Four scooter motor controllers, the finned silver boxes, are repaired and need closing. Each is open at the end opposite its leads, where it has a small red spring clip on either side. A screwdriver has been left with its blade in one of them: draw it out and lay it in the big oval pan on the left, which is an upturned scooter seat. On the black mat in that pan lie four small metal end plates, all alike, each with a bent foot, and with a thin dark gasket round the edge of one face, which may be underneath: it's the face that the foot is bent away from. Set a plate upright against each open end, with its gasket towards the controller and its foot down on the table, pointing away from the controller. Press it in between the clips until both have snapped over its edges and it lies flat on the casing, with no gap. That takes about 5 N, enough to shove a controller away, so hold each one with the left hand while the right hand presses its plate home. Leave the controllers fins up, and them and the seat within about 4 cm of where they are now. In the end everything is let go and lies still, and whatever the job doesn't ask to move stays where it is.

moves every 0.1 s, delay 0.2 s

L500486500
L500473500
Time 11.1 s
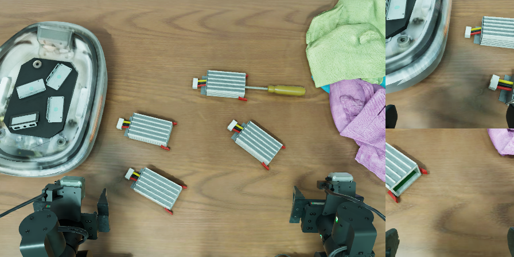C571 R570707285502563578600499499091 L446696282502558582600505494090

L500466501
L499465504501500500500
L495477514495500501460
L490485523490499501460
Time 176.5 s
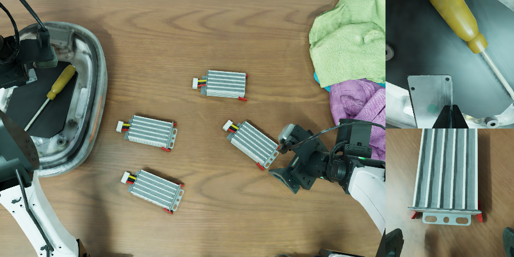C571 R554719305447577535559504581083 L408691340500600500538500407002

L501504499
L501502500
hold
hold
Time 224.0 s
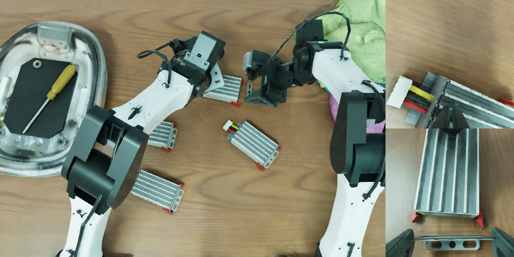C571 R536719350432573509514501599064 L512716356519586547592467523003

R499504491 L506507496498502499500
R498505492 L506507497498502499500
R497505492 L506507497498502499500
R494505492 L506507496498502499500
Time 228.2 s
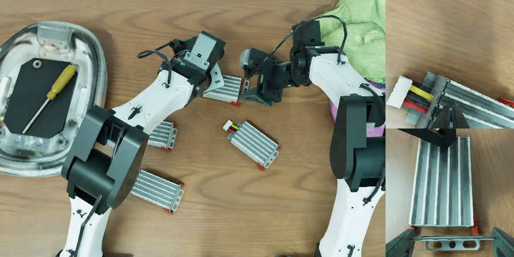C571 R534718352432572515520499598064 L512716356519586547592467523003

R514498498 L506507496498502499500
R514498500 L506507496498502499500
R516498504502502498490 L506507496498502499500
R517498506503502497490 L506507496498502499500
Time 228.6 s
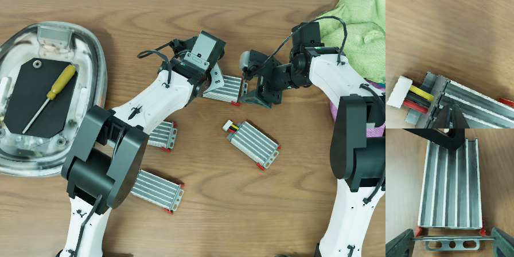C571 R533718350430570512518501598064 L512716356519586547592467523003

R517497510504502497490 L506507496498502499500
R517496510504502497490 L506507497498502499500
R517496510504502497490 L506507497498502499500
R516496510504502497490 L506507496498502499500
R513497509504502497490 L506506497498502499500
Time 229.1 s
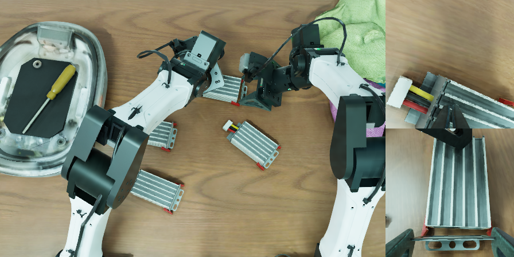C571 R533719348429570511518503598064 L512716356519586547592467523003

R511496511505502497490 L506507496498502499500
R506495508503501499490 L506507497498502499500
R502494507503501500490 L506507496498502499500
R500493506 L506507496498502499500
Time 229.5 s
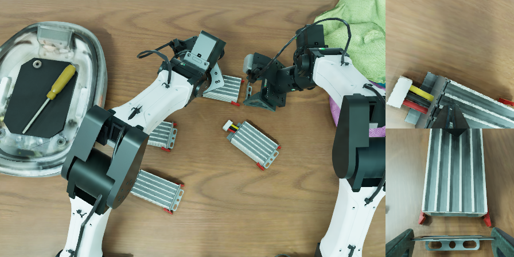C571 R536720348432572511518502598064 L512716356519586547592467523003

R499494505 L506507496498502499500
R499494505 L506507496498502499500
R499494504 L506507497498502499500
R499495503 L506507496498502499500
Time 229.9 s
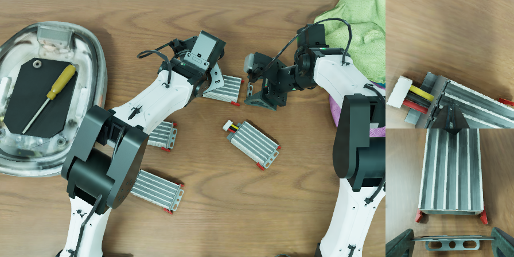C571 R536719349432572512519501598064 L512716356519586547592467523003

R499496501 L506507496498502499500
R499497501 L506507497498502499500
R499497500 L506507497498502499500
L506507497498502499500
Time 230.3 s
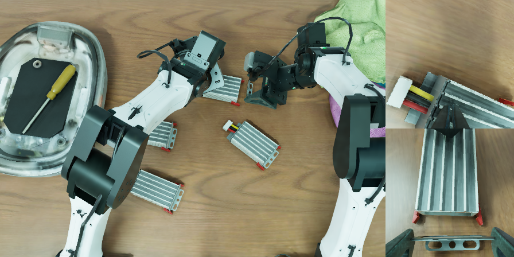C571 R536719350432572513519499598064 L512716356519586547592467523003

L506507497498502499500
L506507496498502499500
L506506497498502498500
L506507496498502499500
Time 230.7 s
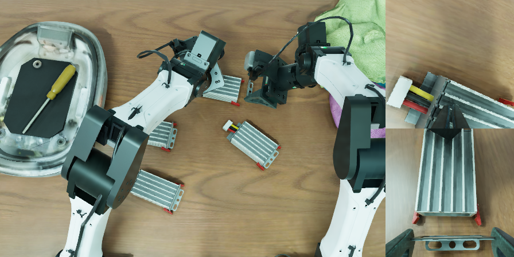C571 R536718350432572514519499598064 L512716356519586547592467523003

R499502499499498500490 L506507496498502499500
R499503498499496500490 L506507496498502499500
R499505497499494500490 L506507496498502499500
R499511494498492500490 L506507496498502499500
R499515494497492500490 L506507497498502499500
R499518495497494501490 L506507496498502499500
R499521495496496501490 L506507497498502499500
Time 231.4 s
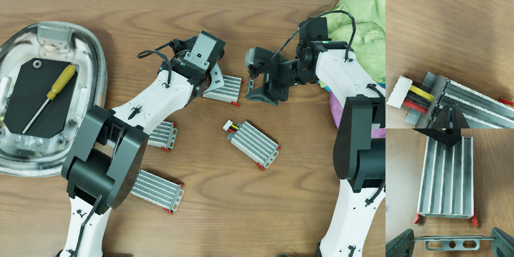C571 R536715351432572512516498599064 L512716356519586547592467523003

R499521493496497501490 L506507496498502499500
R499520494495498501490 L506507497498502499500
R500519493495498501490 L506507496498502499500
R500516495496498500490 L506506497498502499500
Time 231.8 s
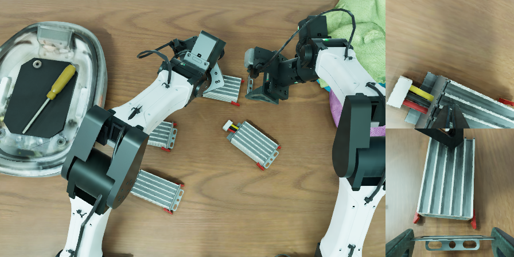C571 R536715351431572511513497599064 L512716356519586547592467523003

R500509497 L506507496498502499500
R500502500 L506507497498502498500
L506507497498502499500
L506507496498502499500
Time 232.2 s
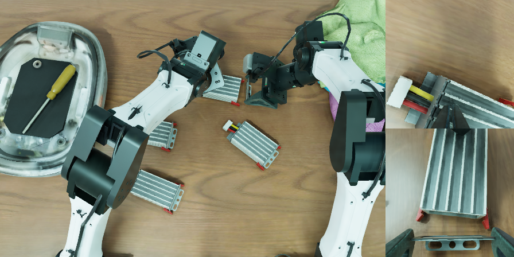C571 R536720349431572507511501599064 L512716356519586547592467523003

L506507496498502499500
L506507496498502499500
L506507496498502499500
L506507496498502499500
R500502499 L506507496498502499500
R499502498 L506507497498502499500
R498503497 L506507496498502499500
R498503496 L506507496498502499500
R496503495 L506507497498502499500
R494503495499501501490 L506507497498502499500
R493503494 L506507496498502499500
R492504492497501501490 L506507496498502499500
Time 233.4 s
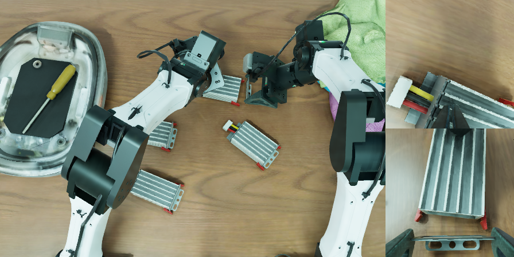C571 R536720350431572507511500599064 L512716356519586547592467523003

R491504490497501500490 L506507496498502499500
R490504490 L506507496498502499500
R491503489497500500490 L506507496498502499500
R491501490 L505507496498502499500
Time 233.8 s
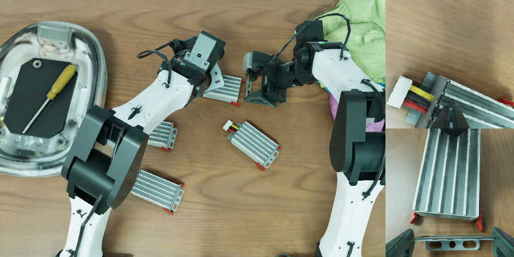C571 R535720351430571509512499599064 L512716356519586547592467523003

R493501491 L506507496498502499500
R493501491 L506507496498502499500
R493501491 L506507496498502499500
R493501491 L506507496498502499500
R494500492 L506507496498502499500
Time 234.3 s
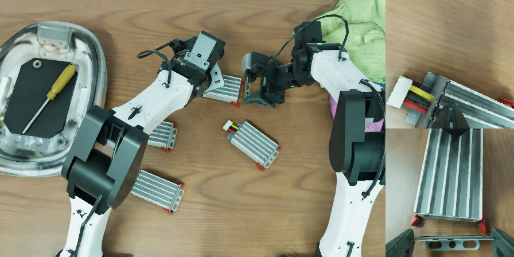C571 R535721350430571508512500599064 L512716356519586547592467523003

R494500493 L506507496498502499500
R496500495 L505507496498502499500
R499500496 L506507496498502499500
R499500496 L506507496498502499500
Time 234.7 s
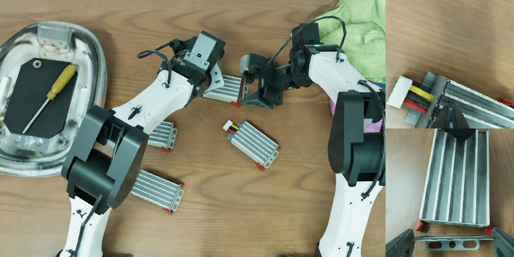C571 R533721349430571508512501599064 L512716356519586547592467523003

R500500497 L506507497498502499500
L506506497498502499500
L506506497498502499500
L506507497498502499500
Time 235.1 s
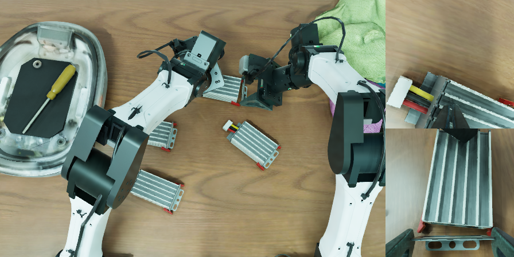C571 R533721349430571508512501599064 L512716356519586547592467523003

R500500500 L506507497498502499500
R500500501 L506507497498502499500
R500499502 L506506497498502499500
R500499503 L506507497498502499500
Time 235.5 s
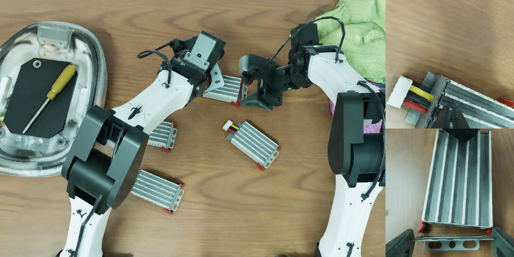C571 R533721349430571508512501599064 L512716356519586547592467523003

R499499503500501499490 L506507496498502499500
R499499503500502500490 L506507497498502499500
R498499503500504500490 L505507497498502499500
R498500502500505500490 L506507497498502499500
R498500502499504500490 L506506496498502499500
R498500502499504500490 L506506497498502498500
R499500502 L506507496498502499500
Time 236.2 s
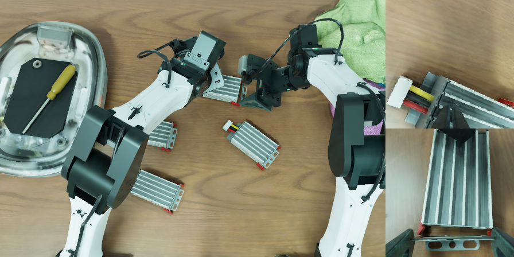C571 R533721349431572510515501599064 L512716356519586547592467523003

R499500502 L506507496498502499500
R499500502 L505507496498502499500
R499500502 L506506497498502499500
R499500502 L506507496498502499500
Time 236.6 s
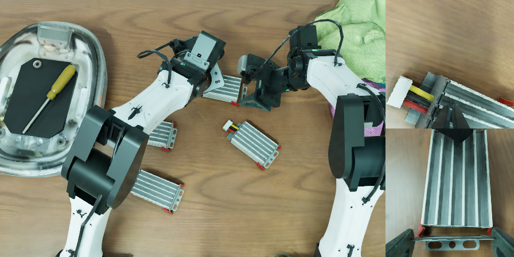C571 R533721349432572511517501598064 L512716356519586547592467523003

R499500502 L506507497498502499500
R499500502 L506507497498502498500
L506507496498502498500
L506507496498502499500
